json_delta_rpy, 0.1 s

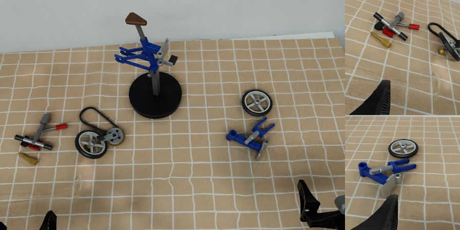R 174 -300 132, 93 1 -37, 0 -100 -3, 100. L 170 279 132, 91 -11 -40, 1 -96 28, 100. Camera 12 26 776, 48 -6 -88, -13 -99 0

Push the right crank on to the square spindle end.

{"right": {"position": {"x": 0.9, "y": 1.5, "z": 0.4}, "rotation": {"roll": 0.4, "pitch": 1.3, "yaw": 0.4}}}
